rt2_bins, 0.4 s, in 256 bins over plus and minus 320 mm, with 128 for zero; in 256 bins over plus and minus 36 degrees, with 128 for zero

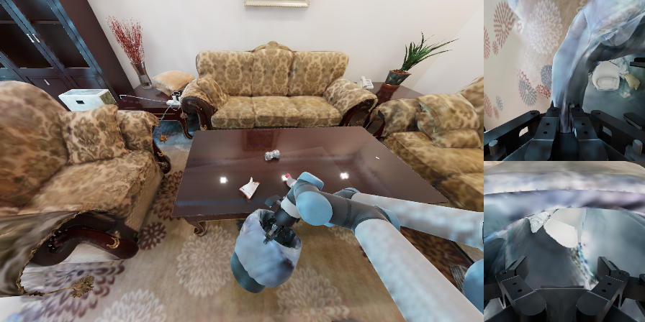R 391 255 558, -52 61 -60, -76 -65 1, 84. L 359 294 677, -41 48 -77, 49 -60 -63, 6. Camera 208 405 1285, 69 -4 -72, -5 -100 1

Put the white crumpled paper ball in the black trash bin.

0 139 115 150 129 128 127 1 128 128 128 128 128 128 255
